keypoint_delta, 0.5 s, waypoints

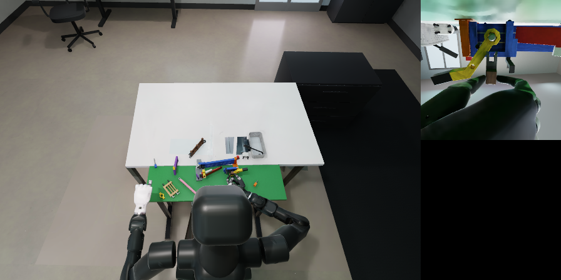R 142 1167 536, -12 1 99, -99 1 -12, 15, tips 2 94 165, 2 130 184, -10 96 122, -27 101 119, -48 106 117. L -322 1079 433, -6 63 77, 18 -75 63, 28, tips -5 101 164, -3 149 172, 7 110 114, 24 113 115, 42 111 114. Camera 1249, 1 83 56, 100 -1 0

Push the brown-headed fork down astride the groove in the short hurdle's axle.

R499498499484498499515498503t500500500 L500500500501496504499504496t500501500i500499500
